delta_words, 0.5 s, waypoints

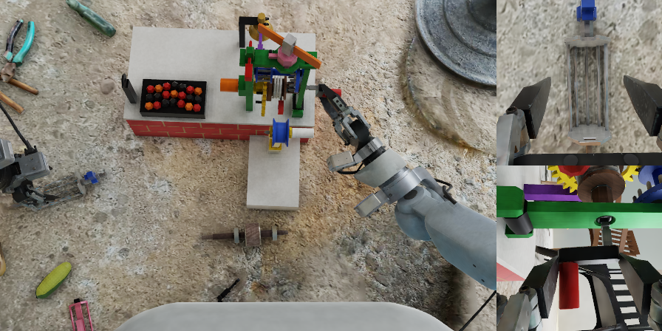R 145 1004 414, -61 -11 79, 0 -99 -14, 53. L -404 1127 264, 33 94 12, 34 0 -94, 65. Camera 1201, 0 97 26, 100 0 0

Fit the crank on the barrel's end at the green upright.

R left 14 down 1 tipaway 0 close 41 L right 0 tipaway 0 open 1
